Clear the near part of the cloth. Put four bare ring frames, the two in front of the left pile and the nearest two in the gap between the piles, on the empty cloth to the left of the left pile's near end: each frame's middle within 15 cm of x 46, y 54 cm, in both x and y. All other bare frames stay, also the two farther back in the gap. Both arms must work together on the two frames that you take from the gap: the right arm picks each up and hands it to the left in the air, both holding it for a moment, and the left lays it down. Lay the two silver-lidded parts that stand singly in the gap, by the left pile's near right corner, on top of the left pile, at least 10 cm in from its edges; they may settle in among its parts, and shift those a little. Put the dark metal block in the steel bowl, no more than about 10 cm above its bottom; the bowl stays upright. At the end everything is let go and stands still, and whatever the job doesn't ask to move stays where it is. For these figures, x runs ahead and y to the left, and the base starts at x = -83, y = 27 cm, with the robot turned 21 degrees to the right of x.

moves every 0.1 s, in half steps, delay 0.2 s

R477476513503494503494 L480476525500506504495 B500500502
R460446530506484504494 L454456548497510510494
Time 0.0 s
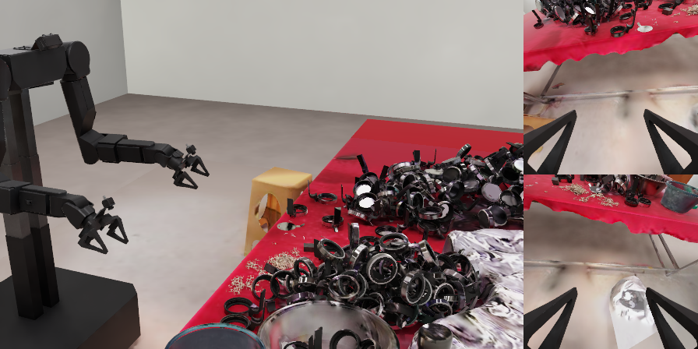C520 R394699634574556462464485408099e282673671 L445696763581554479466514407099e337673810

R448420531504482499490 L448432576498508505489
R445418523504484499494 L447434578498508505493
R449416528504482499490 L448432565497512503490
R450416530501482497494 L448432565498512505494
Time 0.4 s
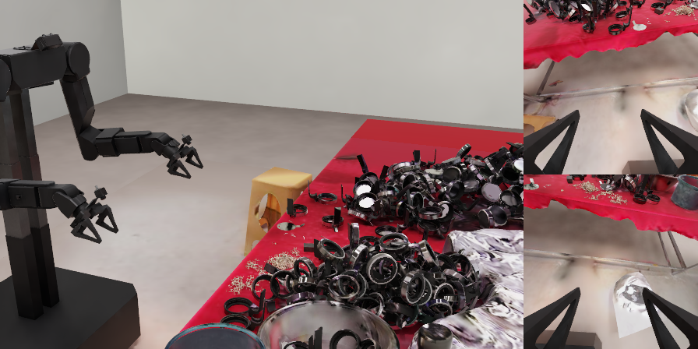C520 R386692640573562473473490404088e275672669 L437688771576559472459510409088e332671820

R447420529502482499490 L446434572498510507490
R446422532504482500494 L448432570500510504494
R447420529504482499490 L447434568500510504490
R447420529502482499494 L446436566498510507494
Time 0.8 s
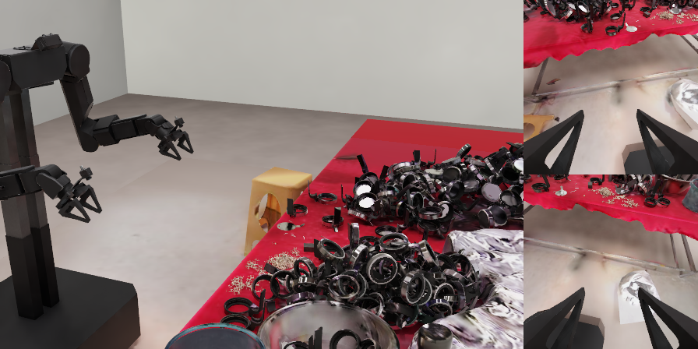C520 R375678647574565486485495401075e265668665 L427675783569562464450505413075e326664835

R446424532503482501490 L448438570500510506490
R448424533502482499494 L448436570500510506493
R469450519499488496500 L466464545503506503500
R490478506497496497500 L488488518
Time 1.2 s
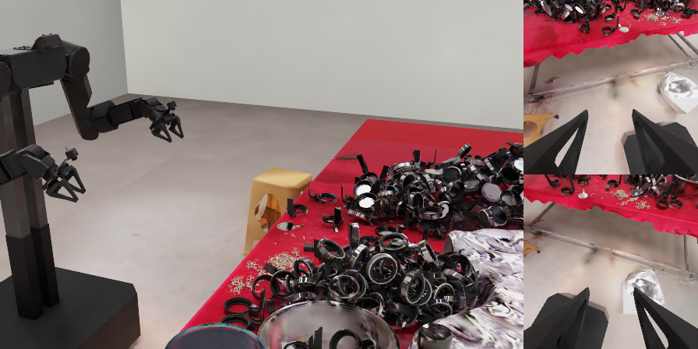C520 R364665653573568498497501400062e257664661 L416663795562565457443500418062e320655849

L496504500
L495504498
L495504498
L496504500
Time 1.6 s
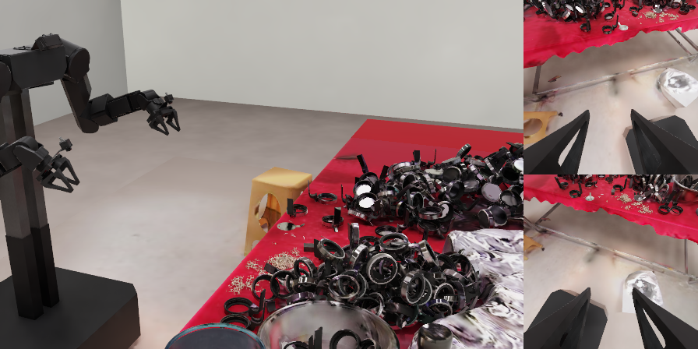C520 R361660655574567500500500400060e255662659 L414659800561567457442502419060e317650854

L497504499
hold
hold
B505501500
B510503500
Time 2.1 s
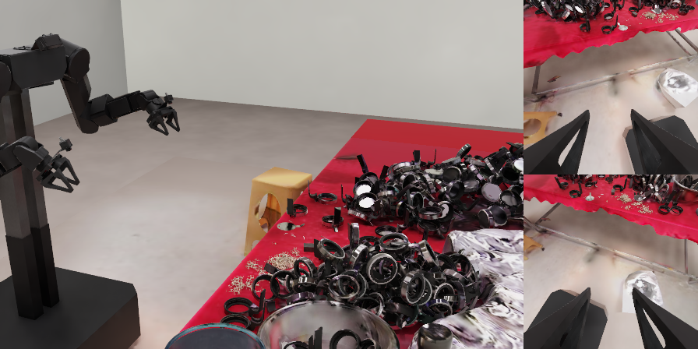C520 R361660655574567500500500400060e255662659 L414659800561566457442501419060e318650854

B514504500
B518505500
B519506500
B520506500
B520506500
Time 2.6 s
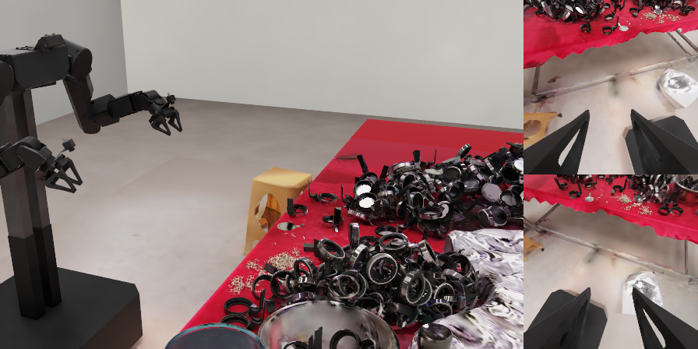C520 R364660654574567500500500400060e258662658 L417659799561566457442501419060e320650854

B520506500
B520506500
B520506500
B519506500
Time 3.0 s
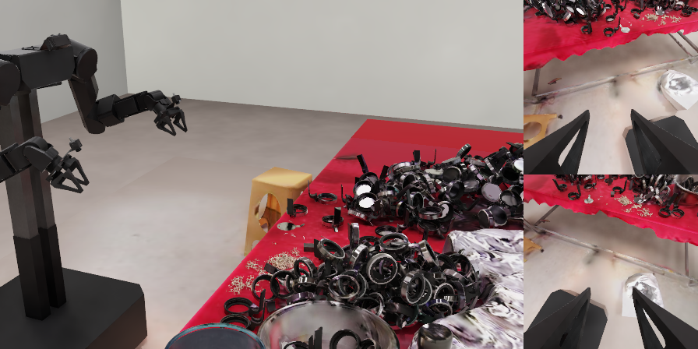C520 R369660654574567500500500400060e263662658 L422659799561566457442501419060e325650853

B519506500
B519506500
B519506500
B520506500
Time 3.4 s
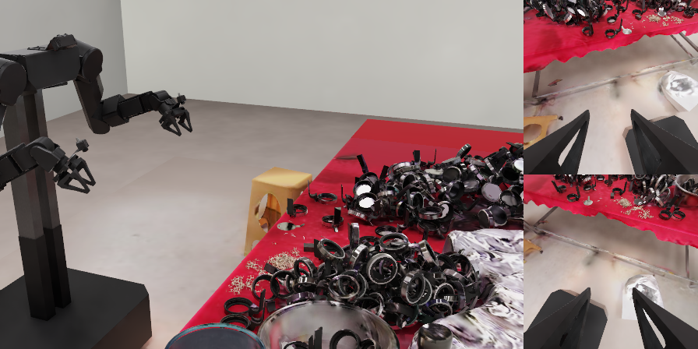C520 R374660653574567500500500400060e268662657 L427659798561566457442501419060e330650853

B520506500
B520506500
B520506500
B520506500
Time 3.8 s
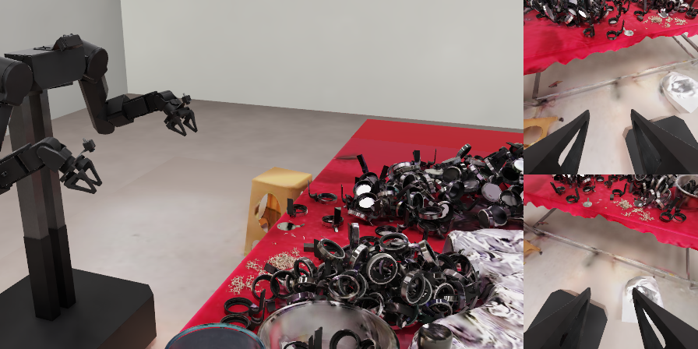C520 R379660653574567500500500400060e273662657 L432659798561566457442501419060e335650852

B520506500
B520506500
B519506500
B519506500
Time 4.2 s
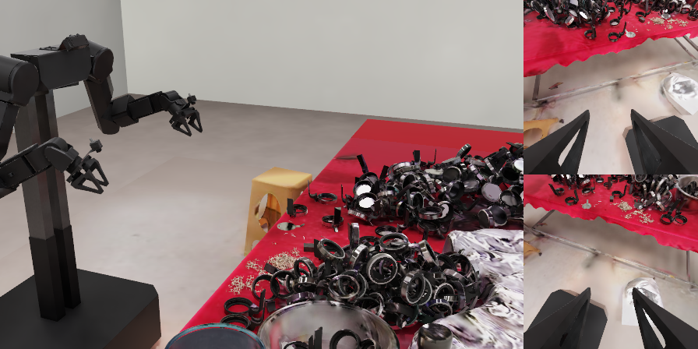C520 R384660652574567500500500400060e278662656 L437659797561566457442501419060e340650852

B519506500
B519506500
B520506500
B520506500
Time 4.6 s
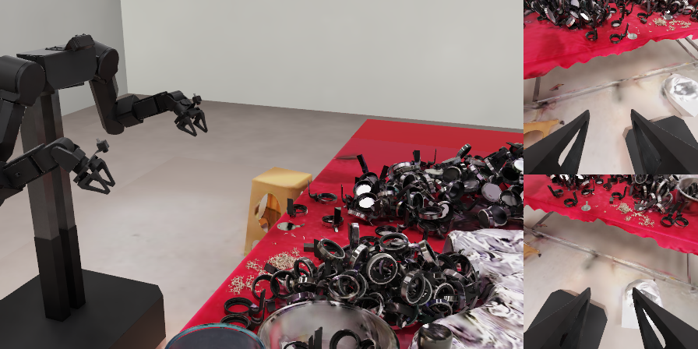C520 R389660652574567500500500400060e283662656 L442659797561566457442501419060e345650851

B520506500
B520506500
B520506500
B520506500
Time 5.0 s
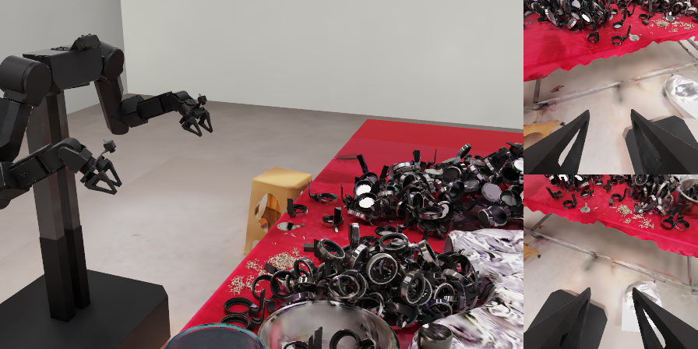C520 R395660651574567500500500400060e288662655 L447659796561566457442501419060e351650851

B520506500
B519506500
B519506500
B519506500
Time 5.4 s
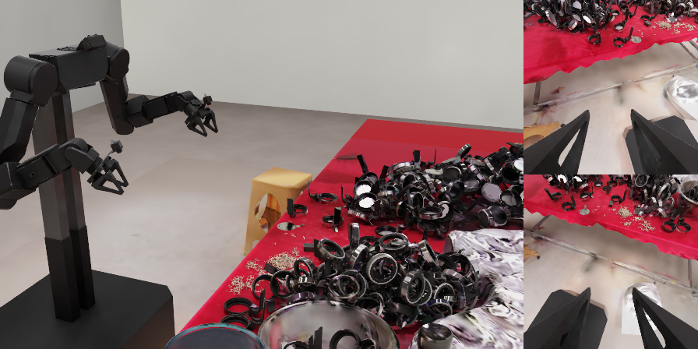C520 R400660650574567500500500400060e293662654 L452659796561566457442501419060e356650850

B520506500
B520506500
B520506500
B520506500
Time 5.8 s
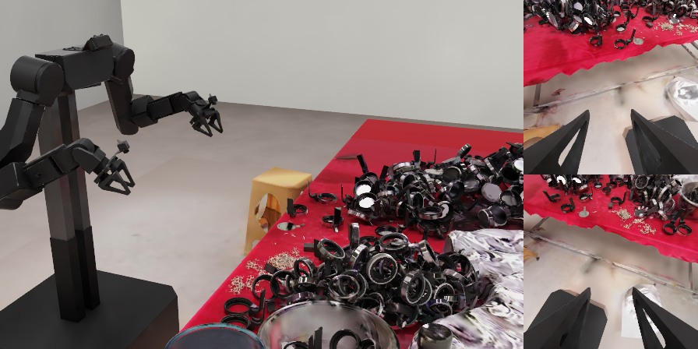C520 R405660650574567500500500400060e298662654 L457659795561566457442501419060e361650849

B520506500
B519506500
B519506499
B519506500
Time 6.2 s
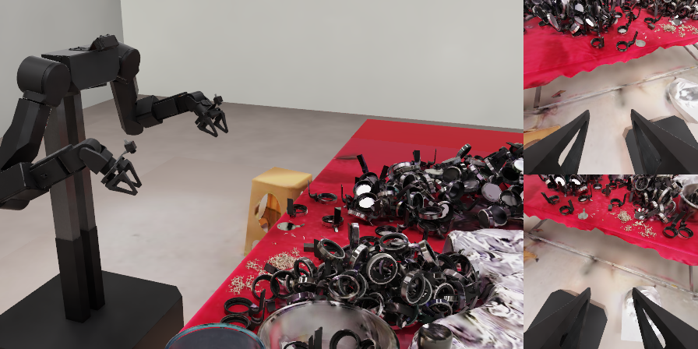C520 R410660649574567500500500400060e304662653 L462659795561566457442501419060e366650849

B520506500
B520506500
B520506500
B520506500
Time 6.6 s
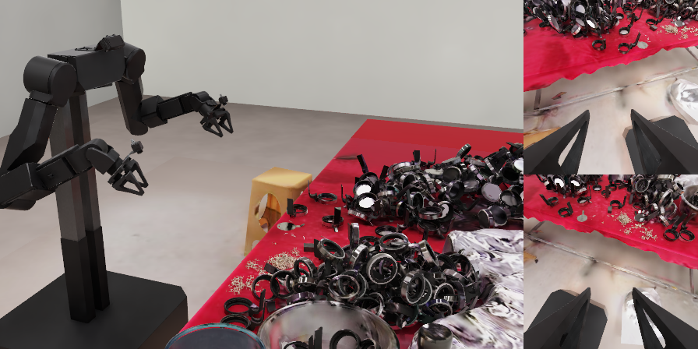C520 R415660649574567500500500400060e309662653 L467659794561566457442501419060e371650848

B520506500
B519506500
B519506500
B519506500
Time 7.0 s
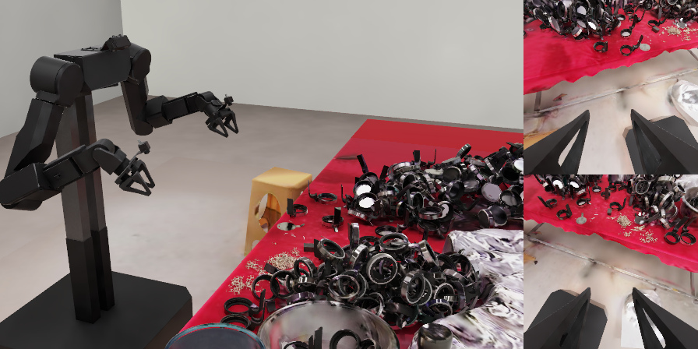C520 R420660648574567500500500400060e314662652 L473659794561566457442501419060e376650848

B520505500
B520505500
B520506500
B520506500
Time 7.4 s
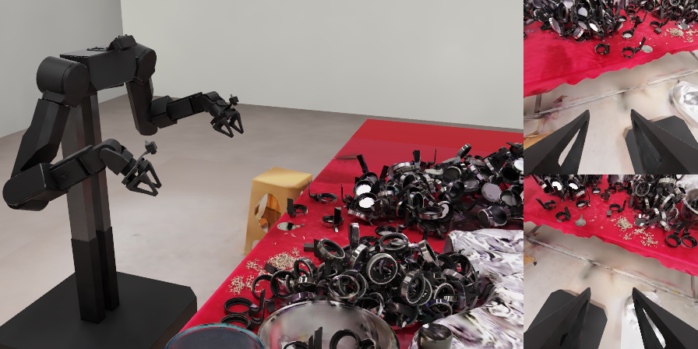C520 R425660648574567500500500400060e319662652 L478659793561566457442501419060e381650847

B520506500
B520506500
B520506500
B519506500
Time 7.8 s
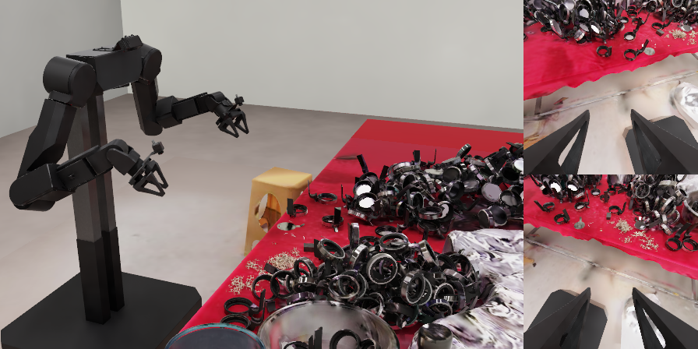C520 R430660647574567500500500400060e324662651 L483659793561566457442501419060e386650847

B519506500
B519506500
B519506500
B520506500
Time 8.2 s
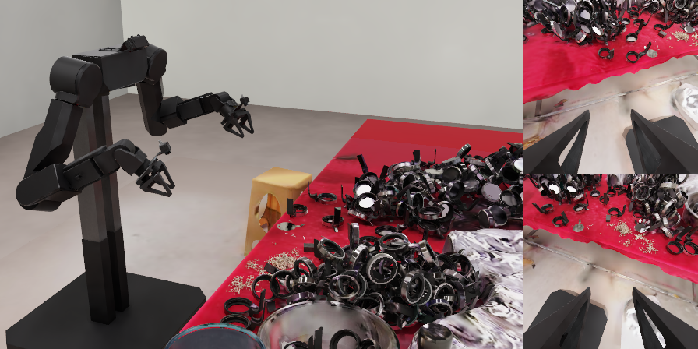C520 R435660647574567500500500400060e329662651 L488659792561566457442501419060e391650846

B520506499
B520506500
B520506500
B520506500
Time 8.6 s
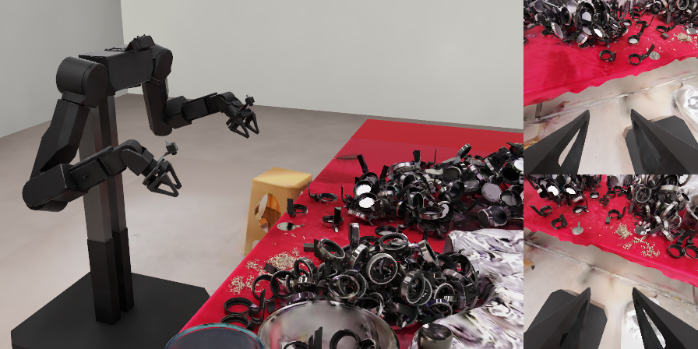C520 R440660646574567500500500400060e334662650 L493659792561566457442501419060e396650846

B520506500
B520506500
B519506500
B519506500
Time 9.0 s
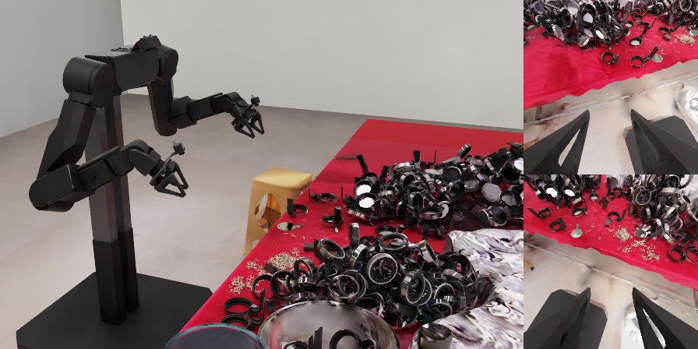C520 R445660646574567500500500400060e339662650 L498659791561566457442501419060e401650845

B519506500
B519506500
B520506500
B520506500
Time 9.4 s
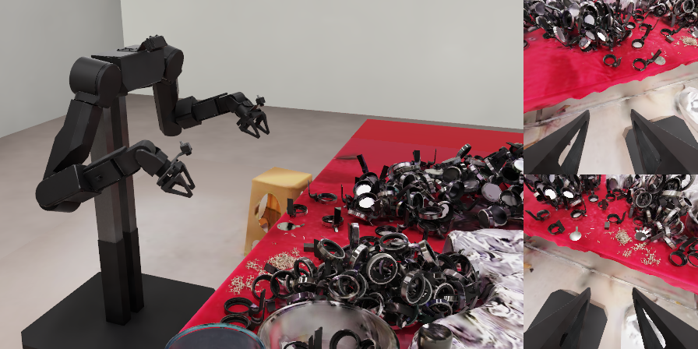C520 R450660645574567500500500400060e344662649 L503659790561566457442501419060e406650845

B520506500
B520506500
B520506500
B520506500
